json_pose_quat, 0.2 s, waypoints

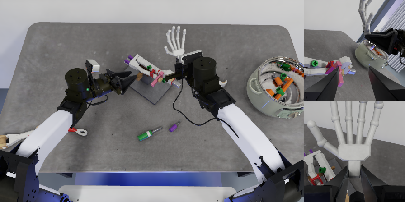R 468 -105 275, 86 31 -41, 34 -94 0, 15. L 411 64 261, 49 -86 -13, -69 -48 53, 40. Camera -1 4 928, 43 -2 -90, 0 -100 2
{"right": {"position": [0.468, -0.105, 0.275], "rotation": [0.093, -0.828, -0.144, -0.534], "gripper": 0.015}, "left": {"position": [0.411, 0.064, 0.261], "rotation": [0.477, 0.731, -0.179, 0.454], "gripper": 0.040}}

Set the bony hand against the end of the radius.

{"right": {"position": [0.448, -0.065, 0.245], "rotation": [0.016, -0.839, -0.233, -0.491], "gripper": 0.000}, "left": {"position": [0.407, 0.064, 0.249], "rotation": [0.454, 0.748, -0.192, 0.445]}}
